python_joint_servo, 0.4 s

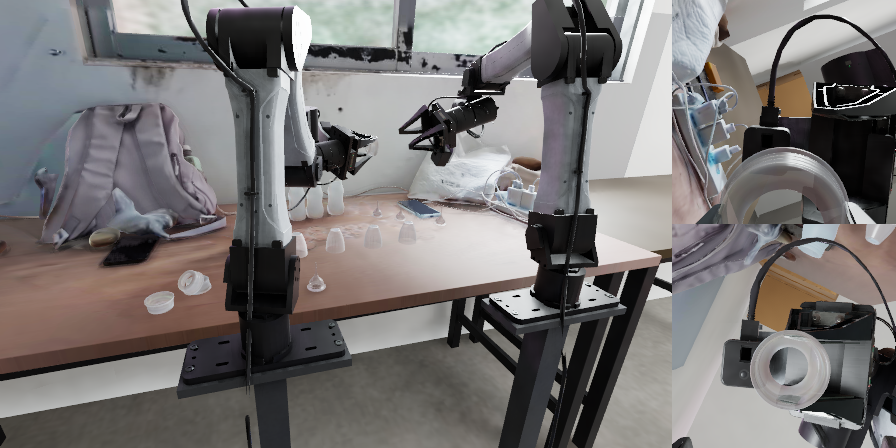R joints -10 101 86 -70 -71 66, 355 -128 248, 18 93 -32, -90 2 -44, 61. L joints -20 98 39 66 47 -75, 357 -28 229, 39 -92 8, -33 -7 94, 37. Camera -369 230 324, 91 -23 -34, -24 -97 0
right.servo_j([-0.168, 1.770, 1.493, -1.224, -1.243, 1.156])
right.gripper.move(0.061)
left.servo_j([-0.347, 1.717, 0.683, 1.144, 0.817, -1.312])
left.gripper.move(0.037)

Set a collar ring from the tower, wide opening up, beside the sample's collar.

right.servo_j([-0.138, 1.744, 1.459, -1.135, -1.237, 1.255])
right.gripper.move(0.062)
left.servo_j([-0.346, 1.713, 0.683, 1.144, 0.817, -1.312])
left.gripper.move(0.027)
